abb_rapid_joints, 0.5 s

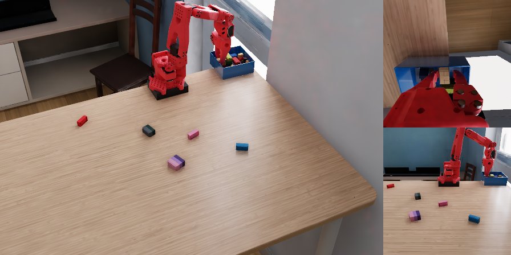R joints -106 12 14 65 73, 195 61 32, -1 -1 -100, 7 100 -1, 23. Camera -429 -1102 857, 32 70 -64, 91 -41 0
MoveAbsJ [-105.9,12.2,13.8,65.2,72.7], vmax, fine, tool0;
g_MoveTo 22.5;

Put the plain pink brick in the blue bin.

MoveAbsJ [-102.1,4.2,7.6,78.7,70.8], vmax, fine, tool0;
g_MoveTo 21.1;
